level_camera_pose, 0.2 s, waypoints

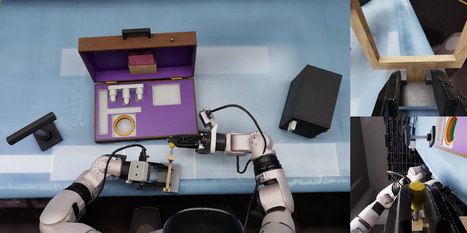R -7 834 167, -100 3 6, 3 100 4, 13. L -21 920 83, 92 37 -11, -12 0 -99, 34. Camera 940, 0 96 27, 100 0 0
R498709292400503506503600504013 L495730271592537489488500401034

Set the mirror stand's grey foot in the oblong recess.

R498709290400503506503600504000 L495730271592536489488500401000
